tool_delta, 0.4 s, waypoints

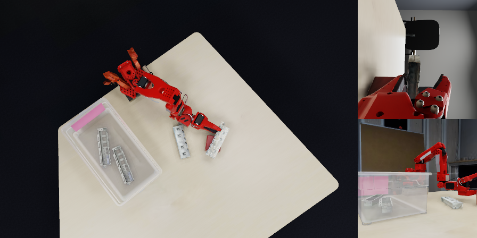R 129 1366 208, 87 1 -49, 1 -100 0, 45. Camera 1436, 0 98 18, 100 0 0

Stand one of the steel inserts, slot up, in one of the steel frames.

R500501500499500500457
